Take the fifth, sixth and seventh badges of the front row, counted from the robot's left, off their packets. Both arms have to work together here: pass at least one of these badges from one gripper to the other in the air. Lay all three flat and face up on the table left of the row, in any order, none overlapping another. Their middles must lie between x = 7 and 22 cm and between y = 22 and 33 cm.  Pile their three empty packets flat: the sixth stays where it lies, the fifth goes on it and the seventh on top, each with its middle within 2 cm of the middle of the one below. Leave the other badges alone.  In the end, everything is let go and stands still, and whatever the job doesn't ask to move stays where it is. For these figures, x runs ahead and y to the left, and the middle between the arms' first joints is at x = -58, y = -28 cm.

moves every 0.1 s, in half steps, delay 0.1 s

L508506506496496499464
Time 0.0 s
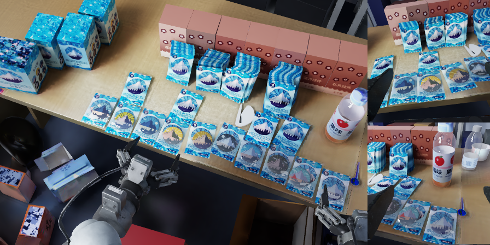C560 R592729342515525596599499485101e609740186 L487734370536533587592503461100e393740250

L515514514490494501464
L539528529480486502473e557526584
L551538546472478503492e563502639
L578546556465476503500
L581552568462472506500
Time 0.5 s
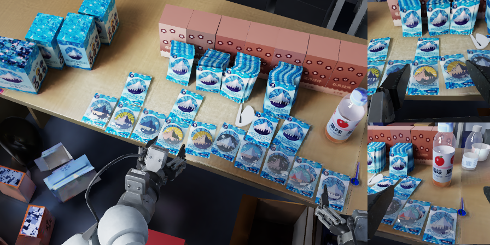C560 R592729342515525596599499485101e609740186 L494742376524549584597498474065e406744267

L585558567460470507500e655486643
L575564568458468507500
L558570555462472506500
L540576544466474505500e527372626
L514558529477480506500e486376606
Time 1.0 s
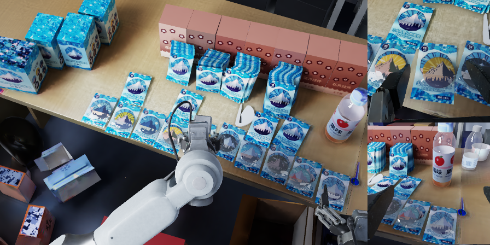C560 R592729342515525596599499485101e609740186 L514759388504578563600495500065e438739297

L484526535489486512500e500422559
L492514515493494504500
L497506505
hold
hold
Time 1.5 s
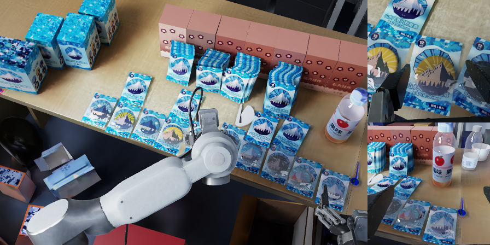C560 R592729342515525596599499485101e609740186 L514765393496583556600499509065e437724310

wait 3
L499508498
L497514497
L496522495e482482508
L496526495e478476511
L494516502
L496512501
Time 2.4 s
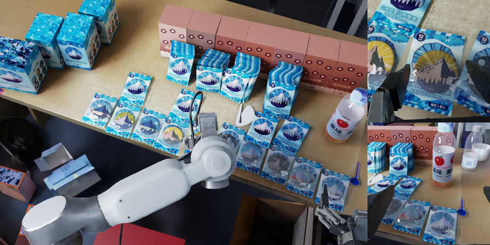C560 R592729342515525596599499485101e609740186 L514769392496583555600499508065e435721311

L498508501
L497506499e489476512
L497506499501500502475e488470515
L496502501501502502475
L500502500500500500482
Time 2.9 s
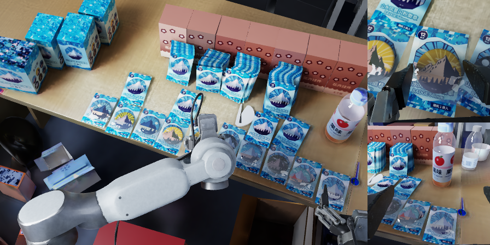C560 R592729342515525596599499485101e609740186 L513770392496583556600499508056e433718313

L499504498500500500488
L499504498500500500488e494482508
L499504498500500500488e494482508
L499504498
L499504498
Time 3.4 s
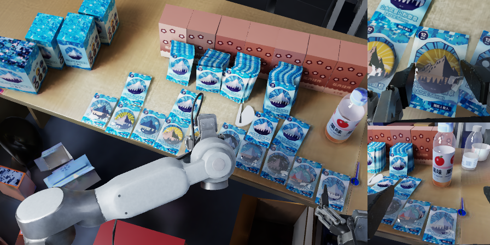C560 R592729342515525596599499485101e609740186 L513770392496583556600499509054e433716314

L499504498
L499504498
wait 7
L497486499
L496470499
L456460514
L418452533502502499490e423450498
L380460546e399444487
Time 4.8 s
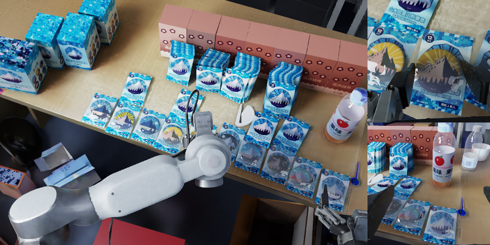C560 R592729342515525596599499485101e609740186 L508767393496584555600500507054e428713313

L373466548504502499490
L369478543
L367480544502500499490
L369484543
L365486545502500499490e426456461
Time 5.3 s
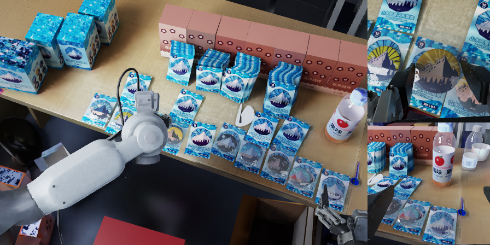C560 R592729342515525596599499485101e609740186 L476762403498583555600499505054e405703306

L359490546e432454459
L358490547503500501490
L360492548
L359494546
L358496547502498499490
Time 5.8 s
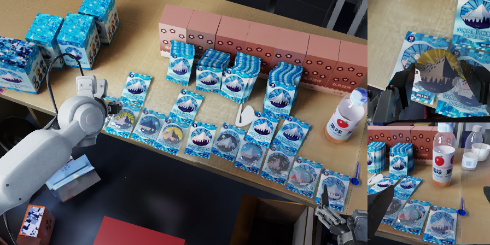C560 R592729342515525596599499485101e609740186 L443763413499583555600499502054e390695297

L358498547
L356500548502498499490e482460491
L358502547e492452501
L384514536
L418528527
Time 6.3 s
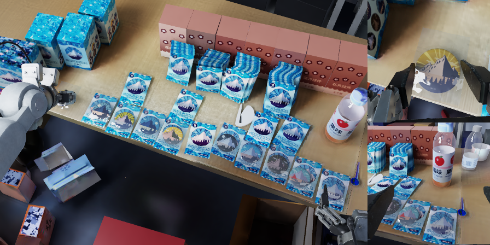C560 R592729342515525596599499485101e609740186 L411766423501583555600499501054e386689293

L467530515
L487522506
L497506505503500501514e502484506
L497496505503502501512e502478506
L496496501500502500509
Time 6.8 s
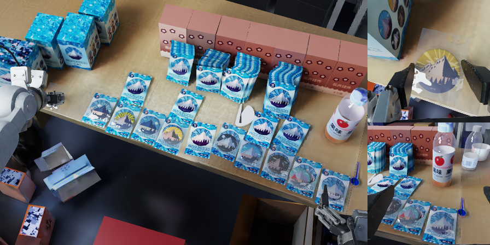C560 R592729342515525596599499485101e609740186 L404771426500583556600499502059e387688295

L497494503
L495494504
L497494503
L497494503
L499494504
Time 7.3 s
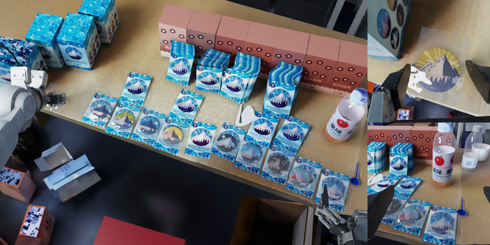C560 R592729342515525596599499485101e609740186 L404772425500583556600499501065e387687295

L499494504
L501496502
hold
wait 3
L504484501
L506470500
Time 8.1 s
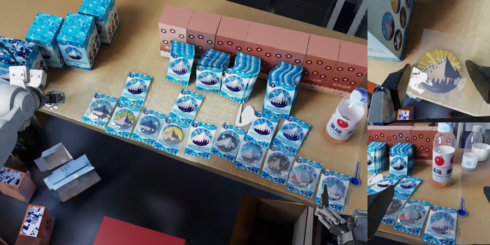C560 R592729342515525596599499485101e609740186 L403771426500583556600499501065e387686295

L541460491
L575460479500504500500
L621470471500508500500
L632478467502506499500e504486507
L640486464502508499500e511486515
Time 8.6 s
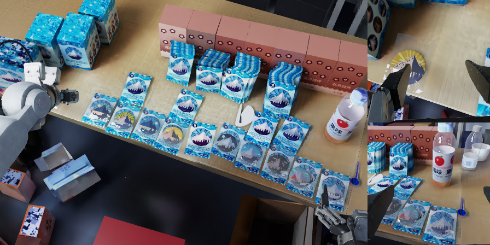C560 R592729342515525596599499485101e609740186 L418763421500583556600499501065e386684295

L637490461499508503500
L637492461498508501500
L639492462500508500500
L635492462502506499500
L637496461499506498500
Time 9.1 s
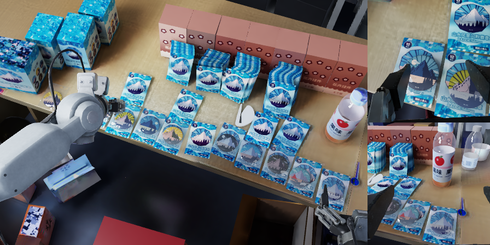C560 R592729342515525596599499485101e609740186 L451760413502583556600500497065e392684300

L634502460500508500500
L635504462500508500500
L634510458498506501500
L632510460500506500500
L632514460500506500500
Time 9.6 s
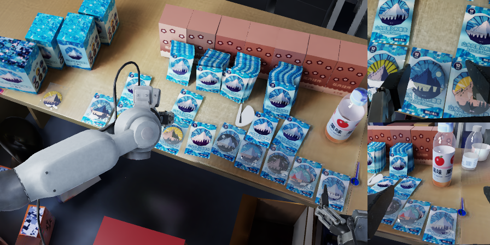C560 R592729342515525596599499485101e609740186 L484760404504583556600500493065e405686311

L630518459
L628520460498506501500
L625520463e587540528
L613522467500504500500e585542520
L609524466
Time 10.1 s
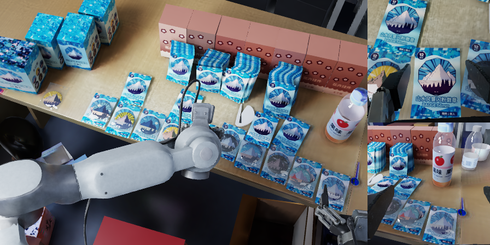C560 R592729342515525596599499485101e609740186 L516763394506582556599500489065e425692319

L569518479
L544512487
L514508498
L504506499
L496506501
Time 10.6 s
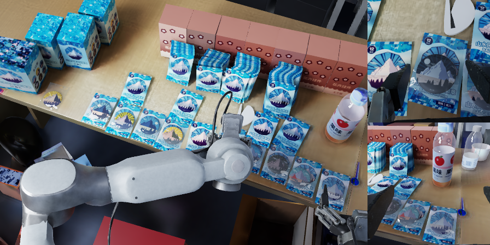C560 R592729342515525596599499485101e609740186 L531766390508582556599499488065e438696322

L496506501
L497504499
hold
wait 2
L502506499
L502512499500498500500
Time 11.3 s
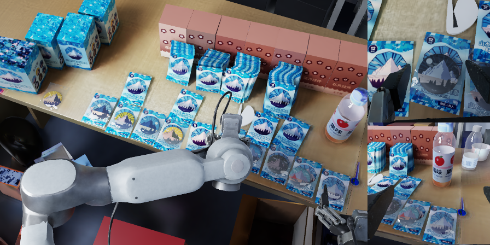C560 R592729342515525596599499485101e609740186 L530766390507583556599500488065e438696322

L502518499
L502518499
L500516500
L500514500
L500508500e503488503
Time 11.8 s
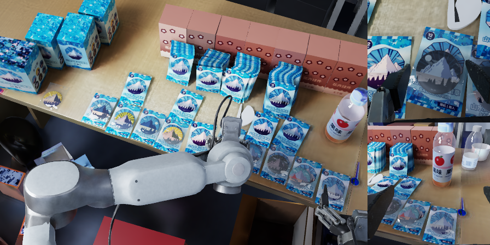C560 R592729342515525596599499485101e609740186 L530770390506583556599500489065e438697322

L502506499e503484503
L500502500498500501476
L500502500498500501476
L498504501498500501482
L499506498500500500488
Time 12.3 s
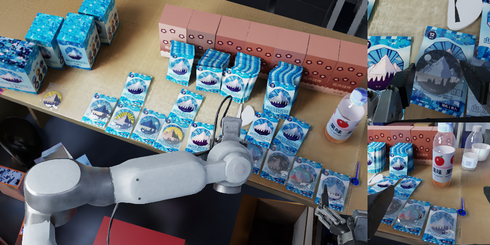C560 R592729342515525596599499485101e609740186 L530770390507583556599499489053e439696322

L499504498500500500488
L499504496498500501488
L499504496
L499504496
L499504498
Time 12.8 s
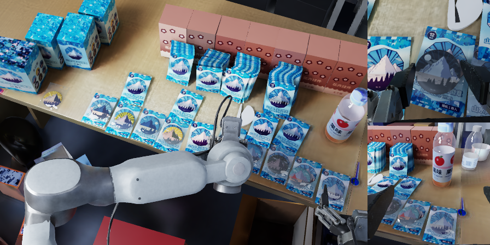C560 R592729342515525596599499485101e609740186 L530770391507583556599499489053e438695322

L499504498
L499504498
L499504498
L499504498
L499504496
L499504496
L499504498
L499504498
L497488497
L495472497
L456460513502498499490
L421452530504496499490
L385460542504494499490
L380468540503494497490
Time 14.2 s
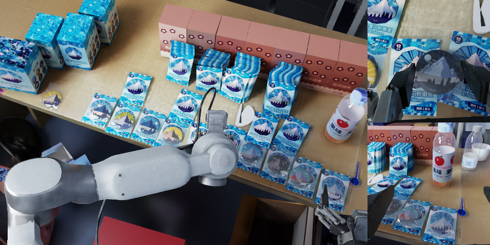C560 R592729342515525596599499485101e609740186 L518766393504583555600500491053e429692320

L370474541501494497490
L373474542502494499490
L371476545504494499490e416498456
L373480542504496499490e422500454
L370488539501494497490
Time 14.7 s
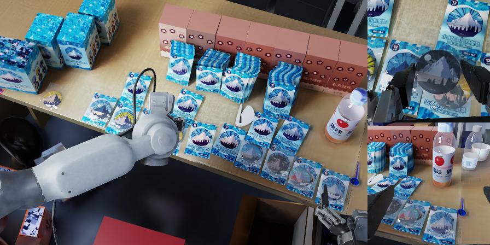C560 R592729342515525596599499485101e609740186 L485763402502583555600500495053e407689311

L368490541502492499490
L365492545504492499490
L365494545504492499490
L360498542503492501490
L360500542503492501490
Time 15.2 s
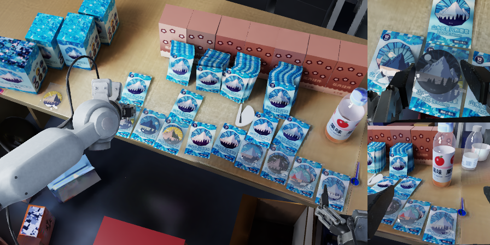C560 R592729342515525596599499485101e609740186 L453763411501583556600499500053e392687301

L360504542502492499490
L360506542500492500490
L392522531501494502490
L428534524503494501490
L470534510
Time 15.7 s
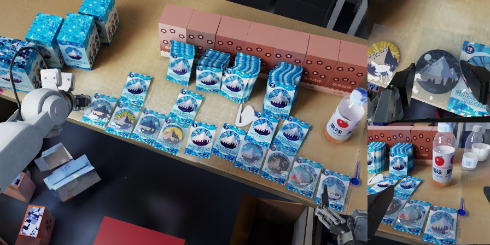C560 R592729342515525596599499485101e609740186 L423767420499583556600499504054e387685295

L487522506
L502504506503502501514e504486505
L501498504503500501512e502482506
L499496503501500502509
L501496502
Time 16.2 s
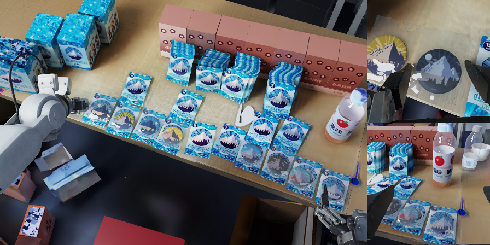C560 R592729342515525596599499485101e609740187 L420771420498583556600499505064e387685296

L501494504
L501494504
L501496504
L501496504
L501496502
L501496502
L501496502
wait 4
R494504506496500501464 L502484499
R487508511492500501464 L504468499500502500500
R471516526485498501473e525494561 L545458489499506498509
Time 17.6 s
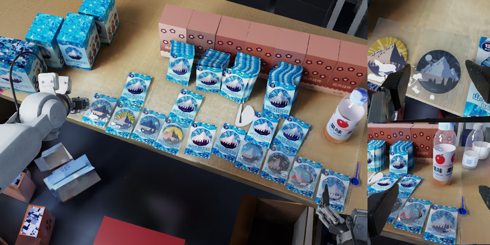C560 R591729342515528595599499485084e610740190 L420769420497583556600500505064e387684296

R456524540480496502491e528494590 L583458477499508498509
R442530553471494501500 L625470465497512499506
R430536563465494503500 L639480461497512499500
R428532570465494501500e560412670 L646486458497512499500
R434536568463494497500e536408667 L640490458498512501500
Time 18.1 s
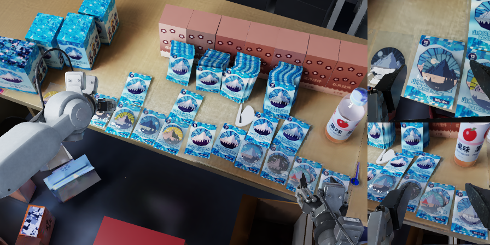C560 R577739353510552585599500488066e617734216 L443762413501584554600500499073e390683299

R435536570463494497500 L642496459499512498500
R435536570464494499500 L640500458499512498500e545498540
R437538571465496501500e476408643 L637508457497512499500e554500543
R441538570464496499500 L635512455496512501500
R450546567463498497500 L633516456496510501500
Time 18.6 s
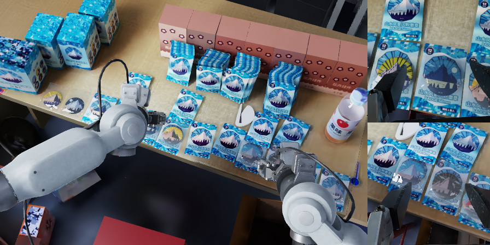C560 R557751369503578563600500495066e617712254 L477762404506584553599499490073e401683308

R456556565464498499500 L633522456498510501500
R473560553468498500500e446372592 L625528457498510501500
R494554544473500496500e443372576 L613532459496510499500
R508536531484502495500 L577526472496508499500
R512520523492502494500 L543520484
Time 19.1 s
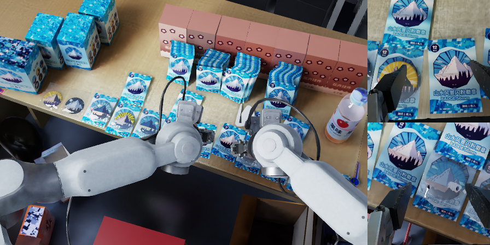C560 R544765380499593538600501499066e604686278 L509766394511585551598499481073e417687317

R508512510e482464514 L515512495e516516503
R504502505e492474507 L506510494
R508498504 L497506499
L497504499
L497504499
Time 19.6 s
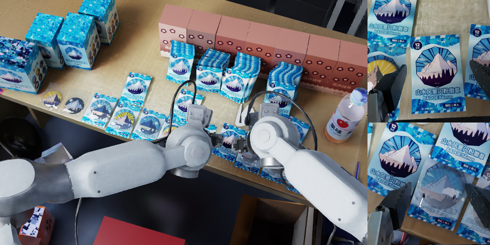C560 R546767382501594535600500498066e600680282 L513767393511585551598499480073e421689319

L497504499
L498504501
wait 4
L500506500
L500512500500502500500
R504506499500506500500e493474504 L500516500
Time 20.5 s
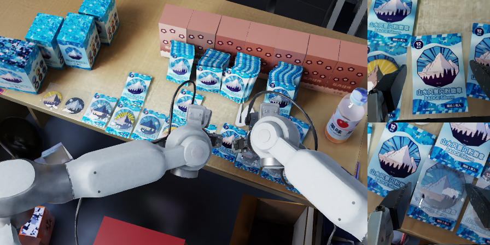C560 R546767382501594535600500498066e600679282 L512768393511586551598499480073e421689318

R508510499500512500500e492472507 L499518498
R513512500499508498500 L500516500
R508516499499504498500 L502514499
R504516499 L500508500
R499516496e493490504 L499506498
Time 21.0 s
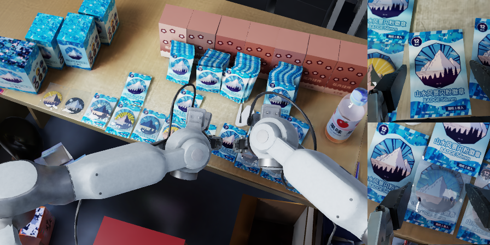C560 R547769382503594535600500492066e599676283 L512771393511586550598499480073e421690318

R499510498e493484504
R502504499
R502502499500500500475 L500502500500502500477
R501502497500500500475 L500502500500502500477
R501504497498500501482 L500502500501500502484
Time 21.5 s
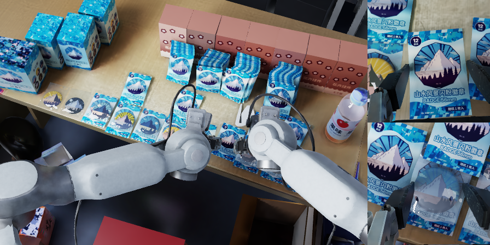C560 R547770382503593535600500492057e598675283 L512772393512585551598499479066e421691318

R501506496498500501488 L499504498501500502486
R501504497500500500488 L499502498500500500486
R501504496500500500488 L497502499500500500486
R501504496 L499502498
R499504498 L499502498
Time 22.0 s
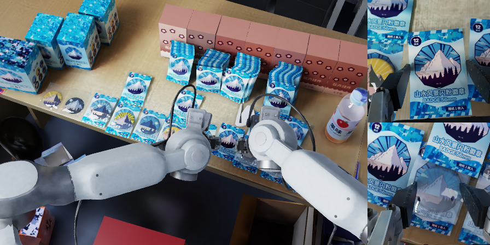C560 R547770382503593536600500492053e598674283 L512771393511585551598499480065e421691318

R499504498 Le501490502
R499504498e494490502 Le501490502
R499504498e494490502
R501504497
R499504498
